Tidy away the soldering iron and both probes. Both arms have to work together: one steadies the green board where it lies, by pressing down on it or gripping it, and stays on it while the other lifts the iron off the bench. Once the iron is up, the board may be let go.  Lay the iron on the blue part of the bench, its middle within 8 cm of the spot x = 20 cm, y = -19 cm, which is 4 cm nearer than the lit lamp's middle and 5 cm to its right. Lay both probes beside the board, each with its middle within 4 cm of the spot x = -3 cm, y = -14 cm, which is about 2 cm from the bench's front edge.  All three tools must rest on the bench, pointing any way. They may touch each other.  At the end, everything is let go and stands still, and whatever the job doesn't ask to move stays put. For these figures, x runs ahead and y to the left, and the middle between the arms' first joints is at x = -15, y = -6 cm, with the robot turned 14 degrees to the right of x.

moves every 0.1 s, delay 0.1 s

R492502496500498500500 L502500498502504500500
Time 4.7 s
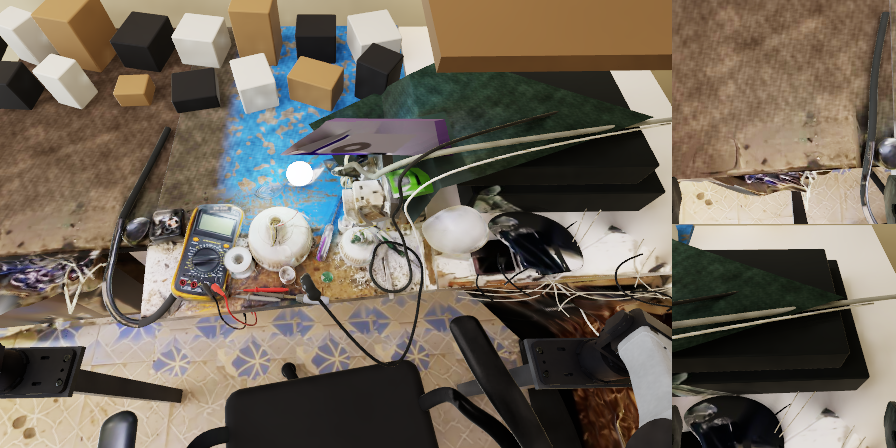C562 R622591321500557582600497502098 L346595338498589546600503499098

R483505492500496500500 L505500496505509499500
R470509489500493500500 L511503495507515499500
R464512487500492500500 L516503495510520499500
R477509491 L514500496508516499500
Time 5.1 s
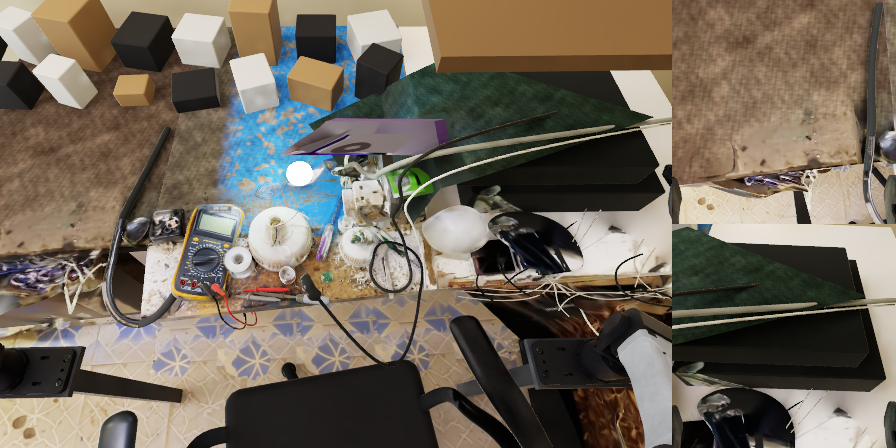C562 R611594318490558581599495516098 L348598337503588548599503489098

R483510492499502502500 L518503496508518498500
R481512493499503502500 L521506497508519498500
R485512492499506503500 L521506496508518498500
R494510497501514502500 L526506495508519498500
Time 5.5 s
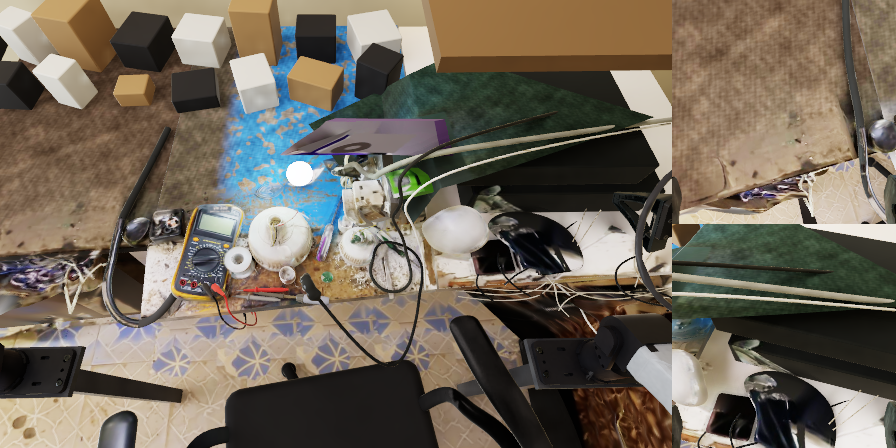C562 R596599314473560575593497536098 L353602336511586551597502474098

R497511501501518502500 L530508494509521498500
R496509504503518502500 L530508494508520498500
R493507509505520503500 L534509492508520498500
R485507507505516505500 L539512491509520498500
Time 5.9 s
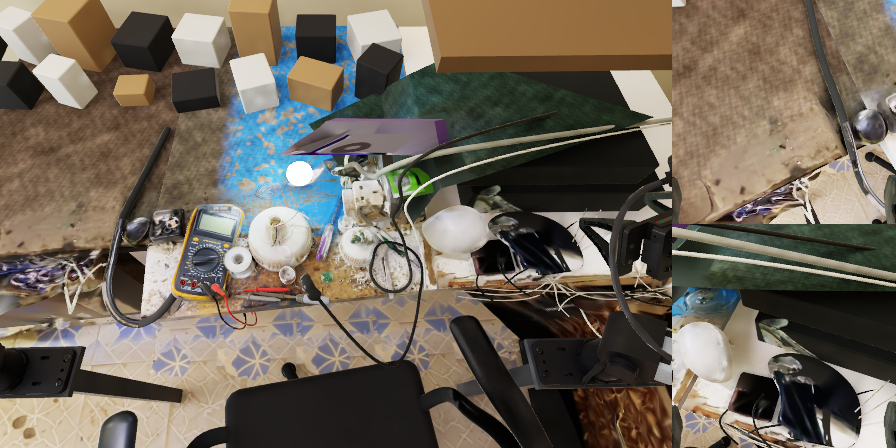C562 R590605311476564573593494536098 L360608334521583552591503458098

R482506505505512505500 L537511490508518498500
R479507503504509506491 L537512489507516498493
R475508501504506506491 L538513490506515498493
R472510500503504505495 L538516488505514497500
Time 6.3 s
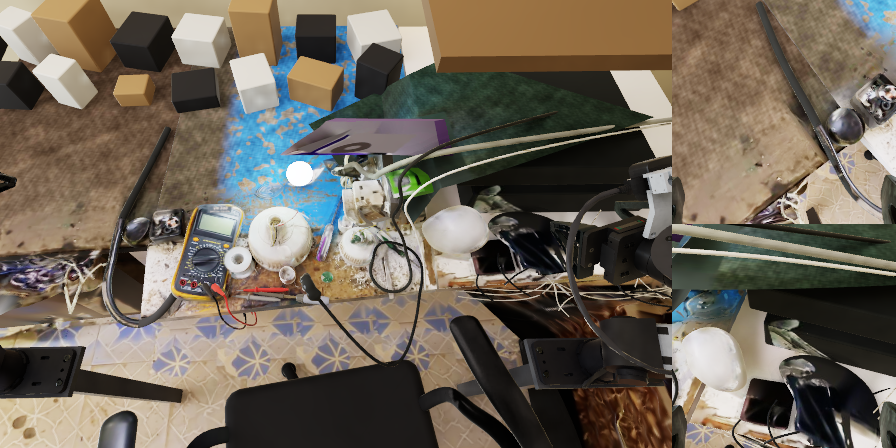C562 R582610311478563574595495532090 L372614332531579552581507442092

R470511499502502505483 L537516488504511497489
R469511498502501504483 L537515488504509497489
R470512497502500503492 L536515489503507498494
R469514497501499502484 L535515489502506498488
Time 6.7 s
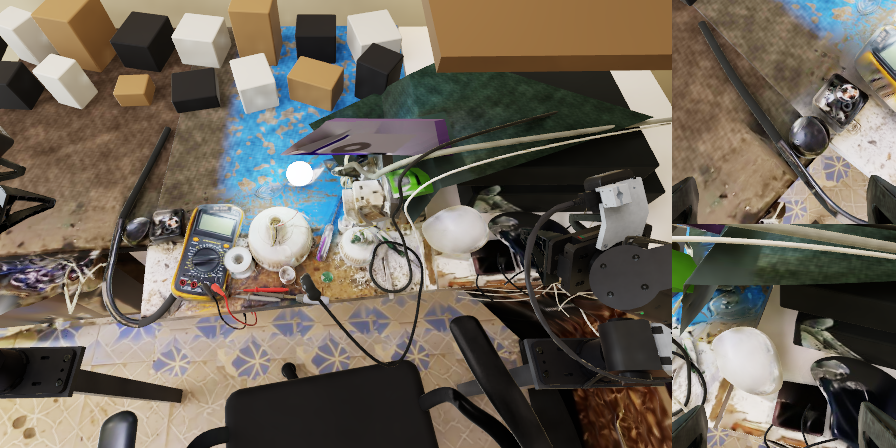C562 R570614309475563574594498534074 L386621328541576550571508430081

R470515497501499502484 L534515490502505498488
R469515496500498502492 L534515490503505498494
R469516495500497501484 L533515490502505498488
R469517495499496500484 L533516490502504499489
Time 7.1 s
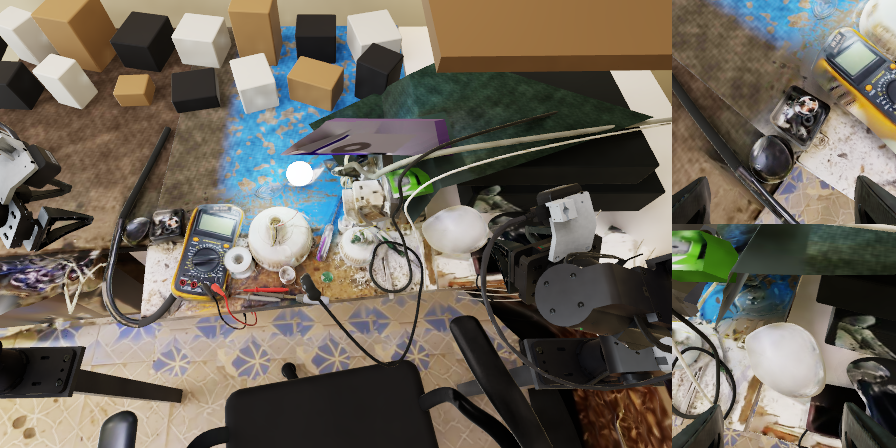C562 R559620308473563573593499536050 L399627324547575547562510422064

R470517494499496500492 L534516491502504499494
R480513496499497499500 L522512495
R480513496500496498484 L521513495500501500488
R475513496500495499484 L527512495501502499489
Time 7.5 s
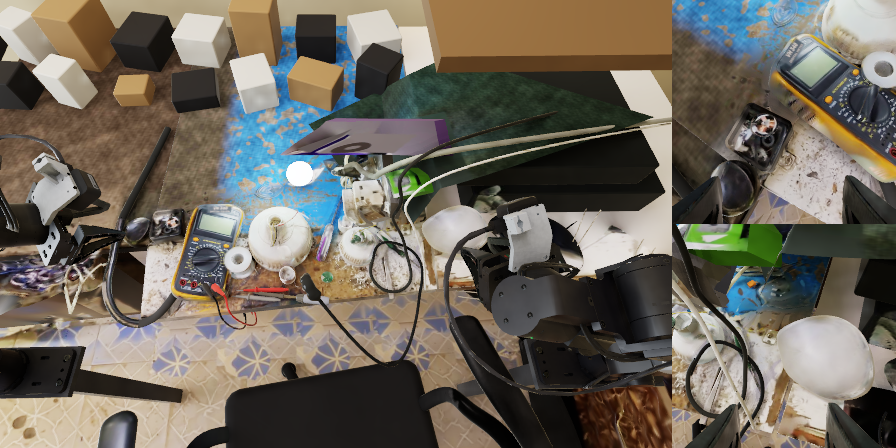C562 R550625307470564571592501539034 L409632321550574545556512418053

R470517496500494498492 L534516491501505499495
R480514496500496497500 L522513494
R478512497500496498484 L522511494501502499488
R472510497500496501484 L529510494502503498488
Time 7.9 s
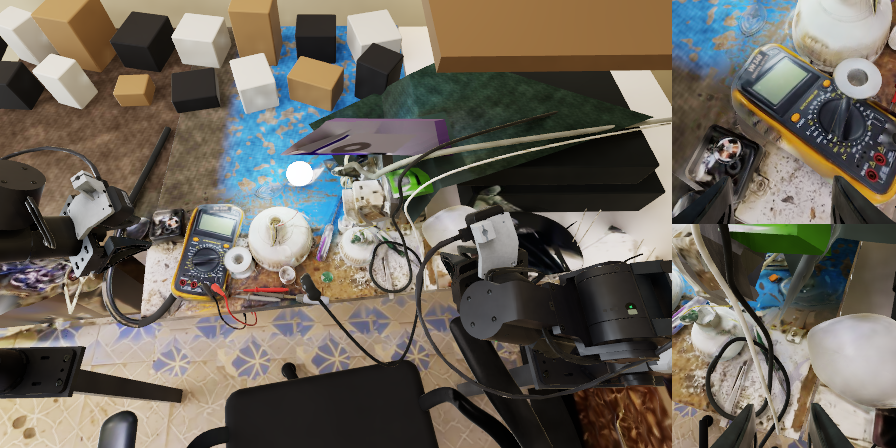C562 R542630307468565569591500542019 L420636319554573542550512414042

R465511497500495502492 L536514490502506499494
R476506498500496501500 L522511493
R475504499500496501488 L523508494501503500492
R469502500500496503489 L531504495503504497492
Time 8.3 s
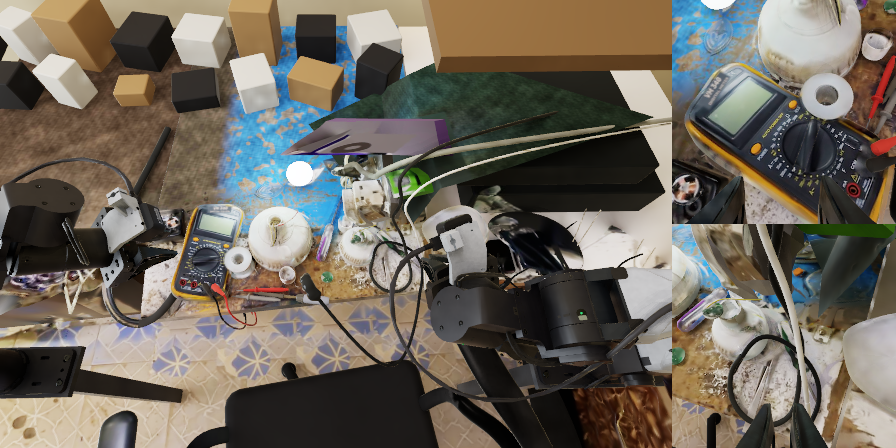C562 R534635306465565567589501546000 L430641316557572539544514411033

R463505502500496502500 L540505493503506497500
R471500502500497502500 L528502495502503498500
R471501502500496502500 L530499496503504498500
R467502504500496504500 L538493497505506495500
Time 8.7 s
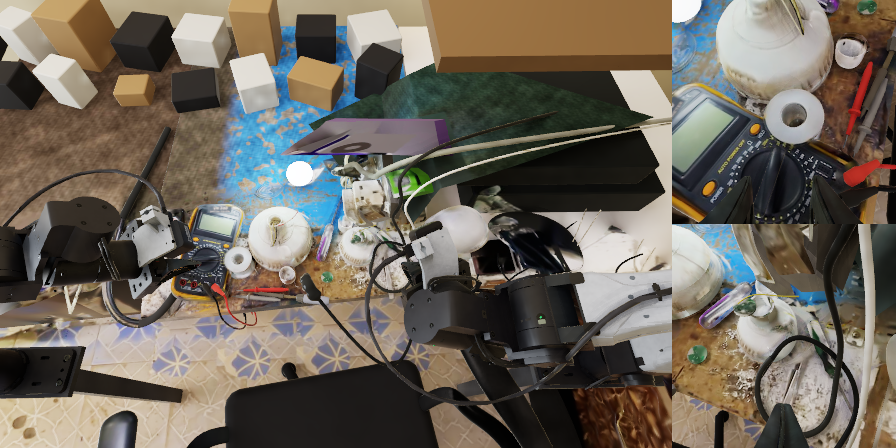C562 R526639306462566565587502549000 L439646312559572536537516408029

R463506504500495503500 L547494495506508495500
R473504503500496501500 L537490498505506495500
R472503504500495502500 L538489497505508495500
R466502505499495503500 L542490495506510495500
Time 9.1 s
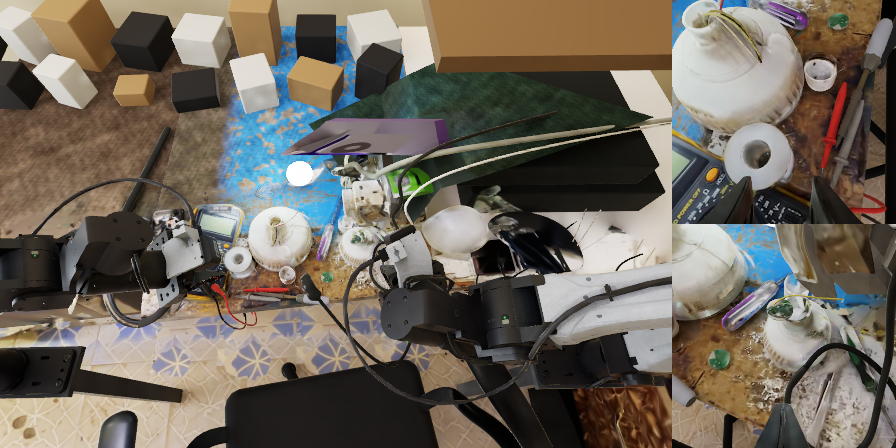C562 R517644306458566562585503553000 L449649309563571533530517406029

R462506506499494503500 L550492491506513495500
R470504504499494502500 L539492492505511496500
R471503505499492502500 L539491492505512495500
R467502507498490503500 L545490490505515494500
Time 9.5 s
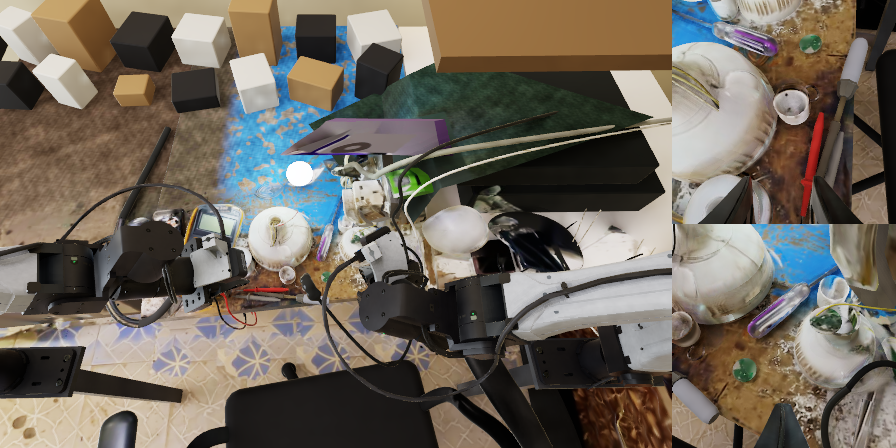C562 R509648307454567559581506558000 L460652307566569529521521404029

R465503508498489503500 L549491487505517494500
R472506507497487501500 L545492488506520495500
R477506505496485501500 L542491490507523495500
R482501503497488502500 L532488494506518495500
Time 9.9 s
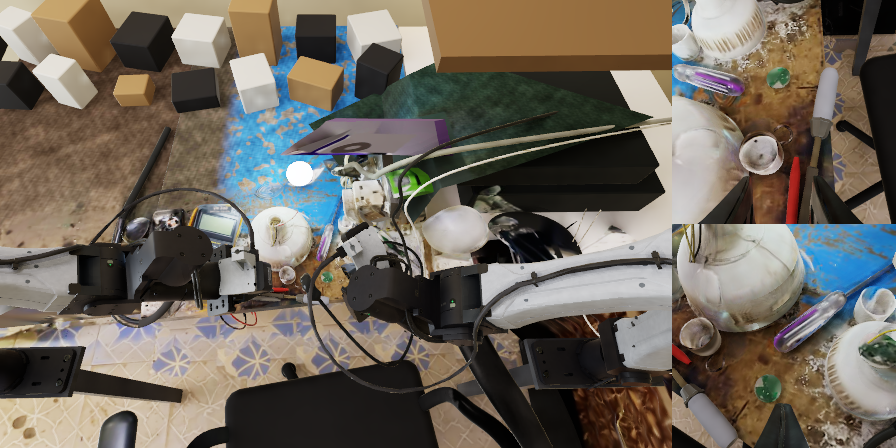C562 R502652310447568551575509566000 L471654304571568521505524403029

R487505500497489501500 L523486497507519494500
R491511497496489499500 L517486500507521493500
R495514498497492499500 L514490501505516494500
R497513498499495499500 L511495500503510496500
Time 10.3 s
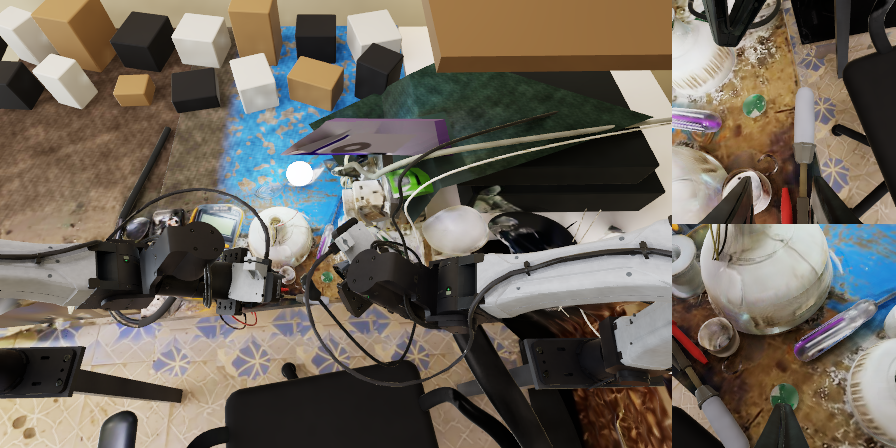C562 R499653311442569543568513572000 L475655303574566512490529405029

R499511497 L510496497502506496500
R499510498 L509497498501503497500
R499509499500500500500 L507500498500502498500
R499509499 L505503497
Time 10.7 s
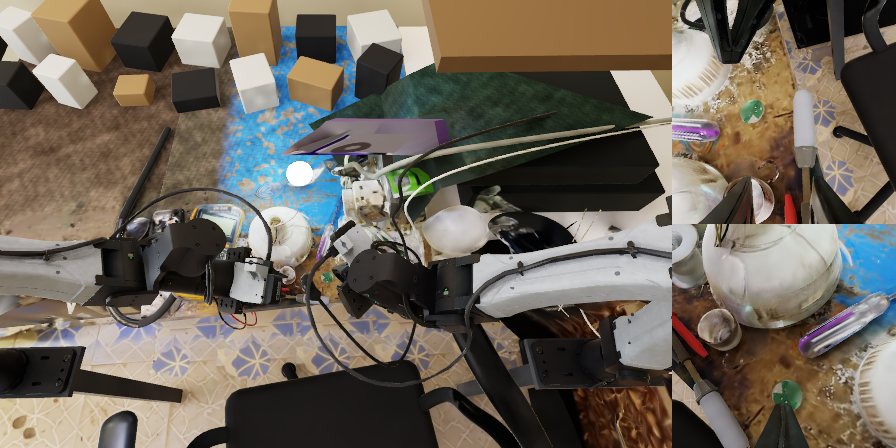C562 R498655310441569542567513573000 L476656303575565511488530405029

R500509499 L504504498500501499500
R500508499 L503503497
R500507500 L502503497
R499505500 L502502497
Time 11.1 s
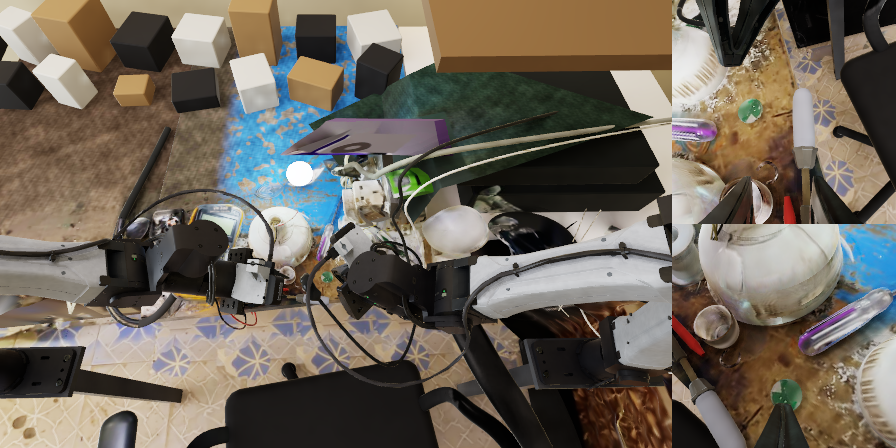C562 R499657310441569542567513573000 L476657303575565511488530405029

R499504499 L502502498
R499504499 L502502498
R499504500 L502501498
R499504500 L502501498
R499504499 L502501498
R499504500 L502501498
R499503500 L502501498
R499504500 L502501498
R499503499 L501501498
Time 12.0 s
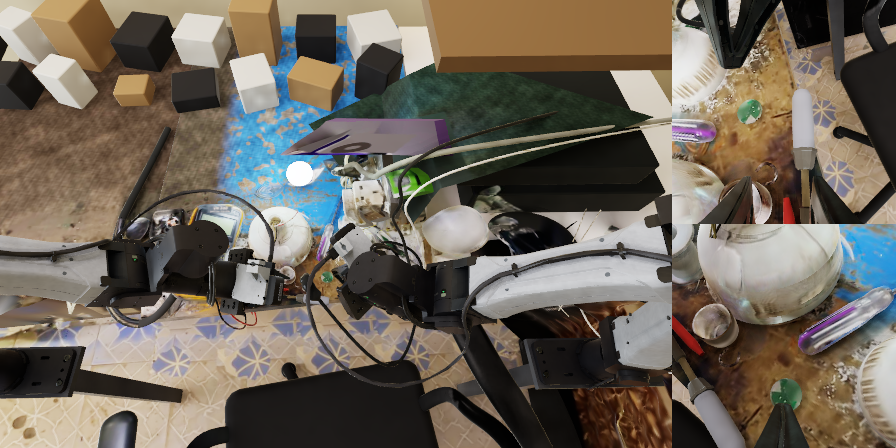C562 R499657310441569542567513573000 L476657303576565511488530405029

R499503499 L501501498
R499503500
R499503500
R499503499
R499503499
R491506505501500501500 L511499500500500498500
R483509510501499502500 L521497501500500497500
R482517511 L528503501
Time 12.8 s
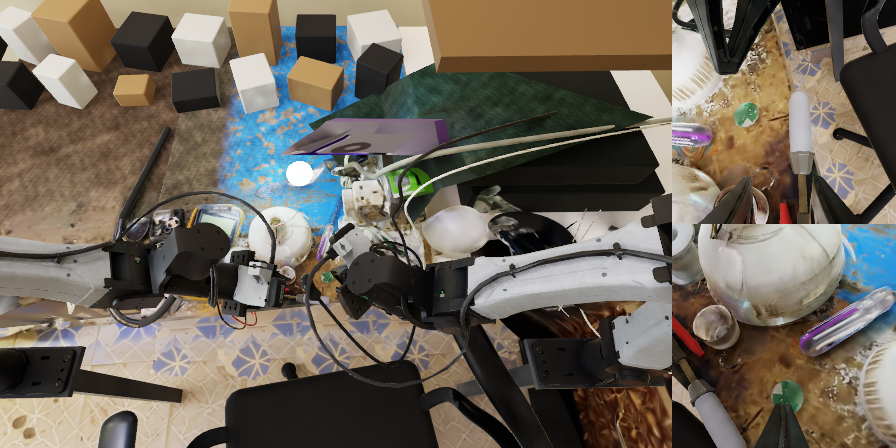C562 R498659310441569542567512573000 L477660302575565510486530405029

R481517511 L534501502501499496500
R484508508 L528496504501498495500
R490509506 L522498505501497496500
R492508504500500502500 L520498506501497496500
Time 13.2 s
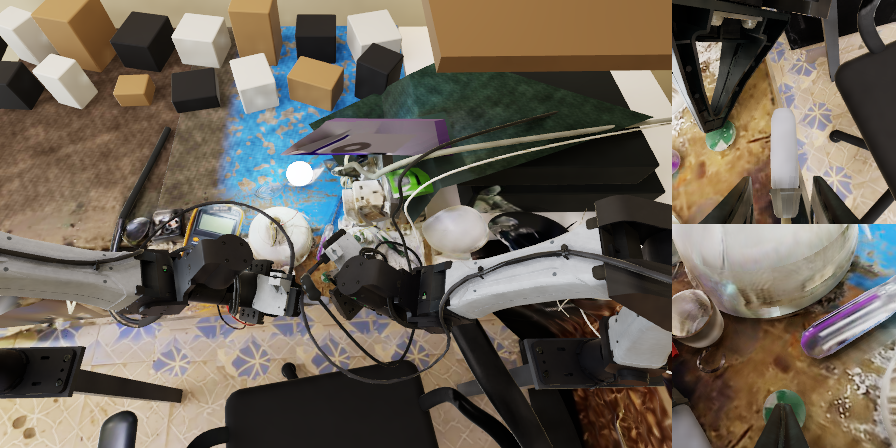C562 R495666312441569542567512574000 L483664301575565509485530406029

R496510504 L519497506501498496500
R499510502 L514498505500498498500
R500506502 L510496505500498498500
R502507501 L510495505500498497500
